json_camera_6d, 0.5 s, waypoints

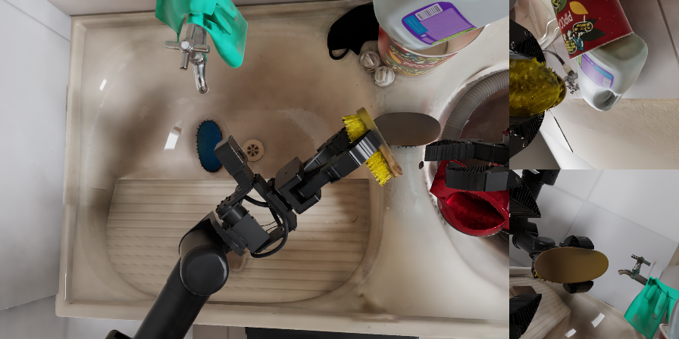R 264 -7 663, -99 7 8, 5 -38 92, 88. L 166 -53 668, 76 -59 -28, -7 36 -93, 56. Camera 857, -16 -10 -98
{"right": {"position": [0.264, -0.007, 0.663], "rotation": [-0.090, -0.923, -0.373, 0.046, -0.378, 0.925], "gripper": 0.088}, "left": {"position": [0.166, -0.053, 0.668], "rotation": [-0.647, -0.727, -0.228, -0.071, 0.356, -0.932], "gripper": 0.056}}

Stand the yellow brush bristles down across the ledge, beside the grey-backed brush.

{"right": {"position": [0.263, -0.007, 0.661], "rotation": [-0.067, -0.928, -0.367, 0.030, -0.369, 0.929], "gripper": 0.088}, "left": {"position": [0.177, -0.040, 0.652], "rotation": [-0.634, -0.750, -0.189, -0.144, 0.355, -0.924], "gripper": 0.036}}
